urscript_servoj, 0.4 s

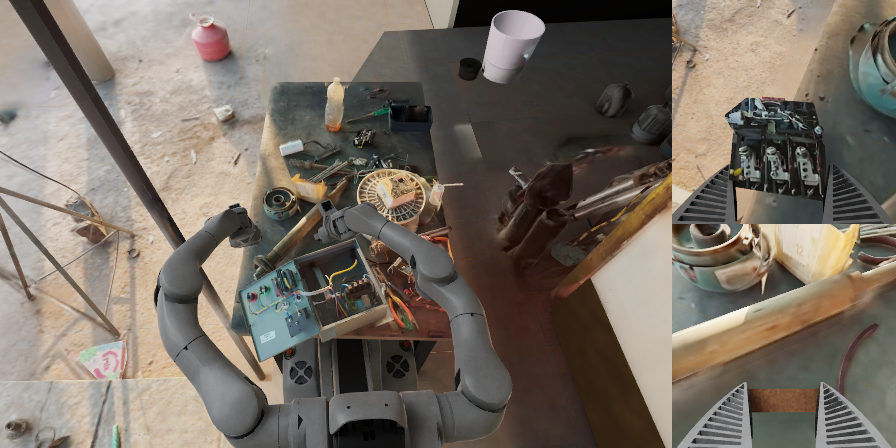R joints -5 -6 -92 -49 108 -46 -28, 707 57 45, 46 20 -87, 41 -91 1, 65. L joints -16 42 129 -69 -149 28 38, 692 345 49, 39 13 -91, 31 -95 0, 87. Camera -112 46 1323, 56 -2 -83, -6 -100 -2
servoj([-0.0848, -0.1051, -1.6143, -0.8512, 1.8883, -0.8070, -0.4838]) # right
rq_move(117) # right
servoj([-0.2827, 0.7386, 2.2565, -1.1969, -2.6018, 0.4924, 0.6587]) # left
rq_move(70) # left

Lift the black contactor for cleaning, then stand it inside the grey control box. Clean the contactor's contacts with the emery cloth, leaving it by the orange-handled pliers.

servoj([-0.0824, -0.1106, -1.6086, -0.8572, 1.8951, -0.8097, -0.4884]) # right
rq_move(118) # right
servoj([-0.2870, 0.7413, 2.2530, -1.1995, -2.6082, 0.4949, 0.6598]) # left
rq_move(156) # left
